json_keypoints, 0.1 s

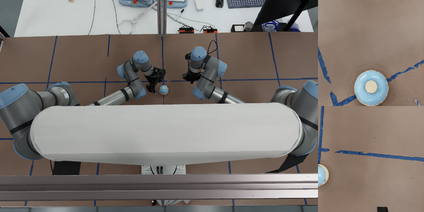R 508 -182 154, 0 0 -100, 9 -100 0, 0. L 528 31 48, -15 -30 -94, -90 44 0, 88. Camera -224 10 1537, 38 1 -92, -1 -100 -2
{"right": {"points": [508.0, -182.6, 273.5, 507.0, -172.1, 153.6, 508.7, -192.0, 153.5]}, "left": {"points": [546.4, 67.5, 161.0, 479.8, 54.7, 48.4, 576.5, 7.4, 48.0]}}

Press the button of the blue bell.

{"right": {"points": [514.6, -99.5, 248.8, 513.7, -88.7, 128.9, 515.6, -108.7, 128.7]}, "left": {"points": [536.9, 159.2, 214.2, 470.4, 146.2, 101.5, 567.1, 99.0, 101.2]}}
